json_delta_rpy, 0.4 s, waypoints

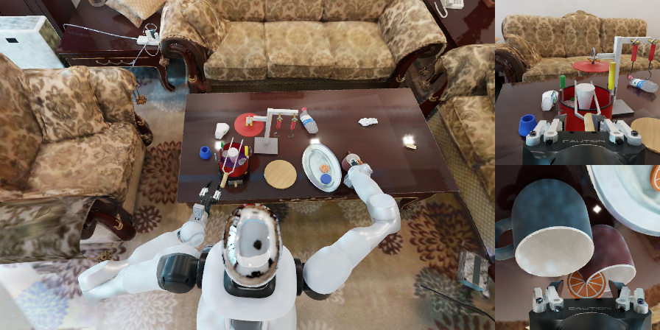R 685 -608 89, 64 -34 -69, 63 75 22, 68. L 432 186 259, 94 -17 -31, -18 -98 0, 39. Camera -91 8 1405, 48 2 -87, 6 -100 1

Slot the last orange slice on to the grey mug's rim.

{"right": {"position": {"x": -20.5, "y": 32.8, "z": 32.2}, "rotation": {"roll": -0.7, "pitch": 2.3, "yaw": 0.0}}, "left": {"position": {"x": -0.1, "y": -0.1, "z": -0.2}, "rotation": {"roll": 0.0, "pitch": -0.1, "yaw": 0.1}}}
